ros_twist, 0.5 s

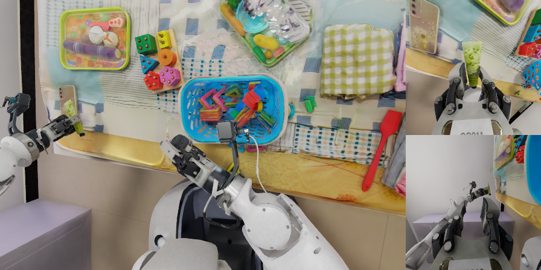R 385 47 249, 57 82 -2, -6 2 -100, 34. L 436 401 144, 39 -5 -92, 35 -92 20, 28. Camera 454 -177 701, -10 31 -95, -3 -95 -31

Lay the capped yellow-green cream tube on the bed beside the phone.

right_twist: {linear: {x: -0.002, y: 0.002, z: 0.002}, angular: {x: 0.01, y: 0.00, z: 0.01}}
right_gripper: {position: 0.034}
left_twist: {linear: {x: -0.020, y: 0.104, z: -0.061}, angular: {x: 0.18, y: 0.08, z: -0.24}}
left_gripper: {position: 0.000}
